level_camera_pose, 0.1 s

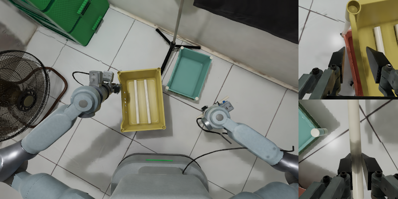R 275 977 23, 11 99 8, 54 0 -84, 15. L -203 815 164, 14 92 36, 99 -10 -13, 32. Camera 1231, -5 99 11, 100 5 0
R569744256511599508554500416015 L449704291514592536599490487032

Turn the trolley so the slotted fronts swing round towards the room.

R564739256509599510560503420000 L445705292510592537599494487033
